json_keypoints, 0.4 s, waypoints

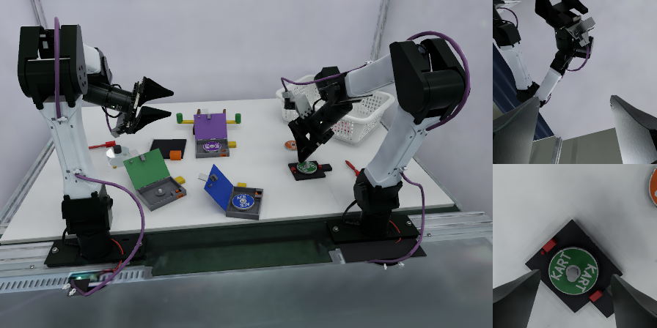R 267 -213 62, 39 44 -81, 75 -66 0, 69. L 304 161 206, 10 -90 -43, 93 -7 37, 72. Camera -575 52 607, 82 -9 -56, -11 -99 0
{"right": {"points": [219.9, -266.2, 158.9, 233.1, -183.9, 61.8, 300.0, -242.6, 61.9]}, "left": {"points": [292.2, 268.6, 256.9, 346.7, 157.3, 222.7, 261.2, 164.0, 188.9]}}

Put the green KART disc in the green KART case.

{"right": {"points": [214.6, -269.6, 129.0, 224.8, -186.3, 32.1, 294.1, -244.2, 31.7]}, "left": {"points": [292.3, 268.6, 256.8, 347.0, 157.1, 223.0, 260.9, 163.9, 188.9]}}
